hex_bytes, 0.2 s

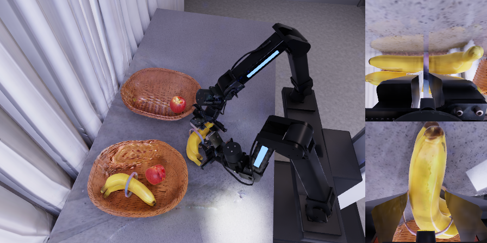R 84 900 560, -32 91 -26, 66 2 -75, 52. L 88 913 498, -61 42 67, -74 0 -68, 9. Camera 958, 0 83 56, 100 0 0

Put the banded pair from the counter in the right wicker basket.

83D80488A7FE8098025CC800800800800800800FFF
